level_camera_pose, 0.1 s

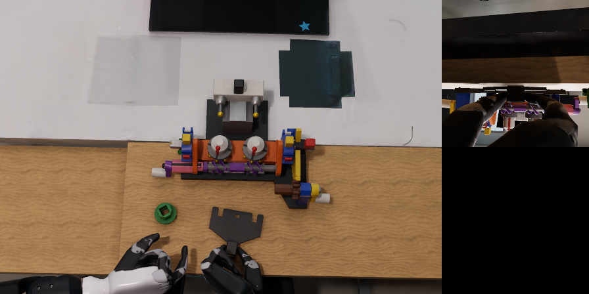R 19 1104 212, 14 51 85, -99 1 15, 19, tips 10 94 162, 10 138 176, -5 100 117, -19 108 113, -38 117 111. L -90 1044 210, 35 31 88, 91 11 -40, 42, tips 10 98 159, 11 163 162, 26 112 111, 34 109 111, 57 108 108. Camera 1117, 0 94 35, 100 0 0
R505776303514551585401501515019t500500500i500500500m500500500r500500500l500500500 L477761302535531588591511460042t500500500i500500500m500500500r500500500l500500500

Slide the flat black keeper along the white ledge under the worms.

R505776303514551585401501515037 L477761302535531588591511460047
